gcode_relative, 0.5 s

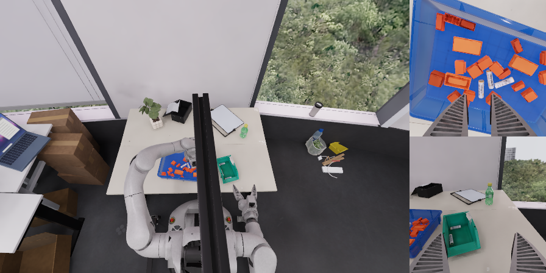R 356 -267 191, 93 -2 -37, -2 -100 0, 119. L 592 68 94, 25 6 -97, -21 98 0, 41. Camera -92 4 1378, 57 -2 -82, -1 -100 2

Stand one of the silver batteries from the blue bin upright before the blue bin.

T1 G91 G1 X0.0 Y0.0 Z0.0 A0.0 B0.0 C0.0 S119.2
T2 G91 G1 X12.6 Y8.0 Z-50.0 A0.0 B-0.2 C-0.1 S22.0
